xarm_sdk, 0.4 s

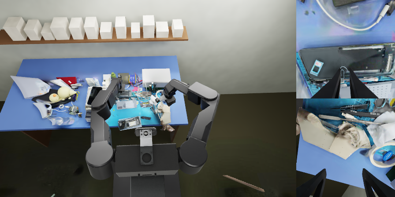R 489 -179 110, 0 0 -100, 92 39 0, 61. L 635 193 41, 7 -1 -100, -12 -99 0, 15. Camera -186 13 1287, 52 -3 -85, -5 -100 1
right.set_servo_cartesian([489.3, -178.8, 109.9, -179.8, 0.1, 112.7])
right.set_gripper_position(514)
left.set_servo_cartesian([635.0, 192.8, 40.8, -180.0, -4.3, -6.7])
left.set_gripper_position(126)

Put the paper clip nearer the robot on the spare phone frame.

right.set_servo_cartesian([489.2, -178.8, 109.9, -179.8, 0.1, 112.7])
right.set_gripper_position(519)
left.set_servo_cartesian([641.5, 194.7, 38.2, -179.7, -4.8, -6.3])
left.set_gripper_position(76)
